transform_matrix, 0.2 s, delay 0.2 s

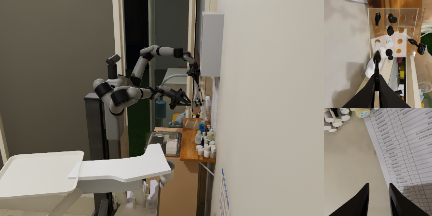R 477 -126 251, 88 -29 -38, 43 83 35, 26. L 533 138 314, 27 -3 -96, -95 16 -28, 5. Camera 487 -1752 810, -10 93 -34, 99 10 0
right matrix: -0.215 0.426 0.879 0.477 0.474 0.832 -0.287 -0.126 -0.854 0.355 -0.381 0.251; gripper: 0.026
left matrix: -0.162 -0.948 0.274 0.533 -0.987 0.161 -0.029 0.138 -0.017 -0.275 -0.961 0.314; gripper: 0.005

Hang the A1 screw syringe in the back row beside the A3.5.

right matrix: -0.220 0.422 0.880 0.476 0.469 0.836 -0.283 -0.125 -0.855 0.350 -0.382 0.249
left matrix: -0.165 -0.949 0.270 0.534 -0.986 0.164 -0.026 0.139 -0.020 -0.270 -0.963 0.310; gripper: 0.000
